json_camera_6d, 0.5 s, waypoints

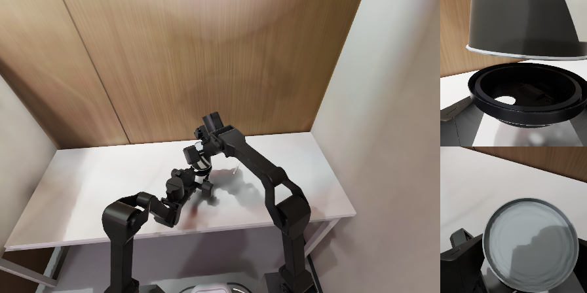R -74 21 823, -46 17 87, 82 -30 49, 70. L -82 106 887, 44 -56 70, 90 31 -32, 69. Camera 800, -1 -70 -72
{"right": {"position": [-0.074, 0.021, 0.823], "rotation": [-0.343, -0.939, -0.005, 0.817, -0.301, 0.492], "gripper": 0.070}, "left": {"position": [-0.082, 0.106, 0.887], "rotation": [0.035, -0.767, -0.641, 0.899, 0.305, -0.315], "gripper": 0.069}}

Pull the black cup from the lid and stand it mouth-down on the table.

{"right": {"position": [-0.074, 0.022, 0.824], "rotation": [-0.346, -0.938, -0.001, 0.817, -0.302, 0.492], "gripper": 0.067}, "left": {"position": [-0.233, 0.149, 0.921], "rotation": [0.017, -0.877, -0.481, 0.993, 0.070, -0.093], "gripper": 0.066}}
